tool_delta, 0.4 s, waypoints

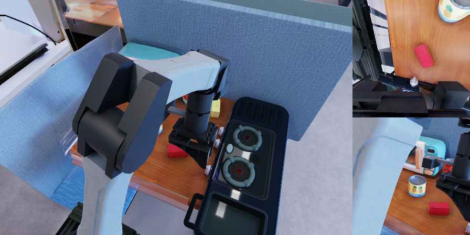R 79 525 277, -9 95 -30, 36 31 88, 48. Camera 592, 0 79 62, 100 0 0

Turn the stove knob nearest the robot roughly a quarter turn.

R505506518500500498499
